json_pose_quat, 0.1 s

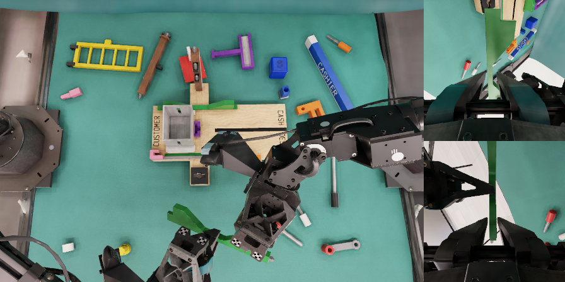R -186 -46 188, -63 30 -72, 58 -44 -68, 12. L -187 12 163, 60 -45 -66, 72 -6 69, 18. Camera -130 10 673, 22 0 -98, 0 -100 0
{"right": {"position": [-0.186, -0.046, 0.188], "rotation": [0.299, -0.820, -0.434, 0.223], "gripper": 0.012}, "left": {"position": [-0.187, 0.012, 0.163], "rotation": [0.395, 0.721, 0.559, 0.108], "gripper": 0.018}}

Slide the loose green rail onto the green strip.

{"right": {"gripper": 0.000}, "left": {"position": [-0.191, 0.009, 0.171], "rotation": [0.396, 0.719, 0.563, 0.098], "gripper": 0.023}}
